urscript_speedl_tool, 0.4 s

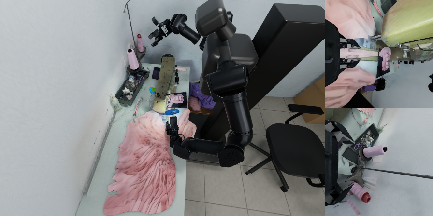R -113 682 1095, -80 57 -21, -25 0 97, 107. L 64 927 461, -4 53 84, 100 0 5, 32. Camera 955, 0 84 54, 100 0 0

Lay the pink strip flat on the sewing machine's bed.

speedl(in_tool([0.000, 0.000, 0.000, 0.00, 0.00, 0.00]), a=5) # right
rq_move(0) # right
speedl(in_tool([-0.014, -0.014, 0.015, 0.00, 0.00, 0.00]), a=5) # left
rq_move(222) # left
